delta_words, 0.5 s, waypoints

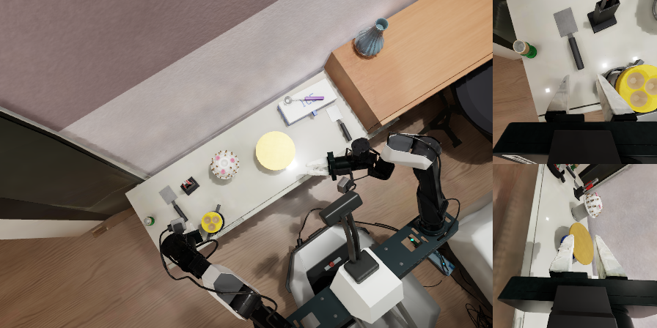R 228 1275 170, -97 23 -11, -26 -81 53, 34. L -221 1311 -40, -21 82 54, 94 2 34, 41. Camera 1418, 0 99 15, 100 0 0

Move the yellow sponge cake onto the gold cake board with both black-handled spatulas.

R right 41 up 3 away 17 tipnear 18 cw 20 tipright 9 open 1 L left 47 down 49 away 72 tipaway 5 ccw 17 tipleft 2 open 1
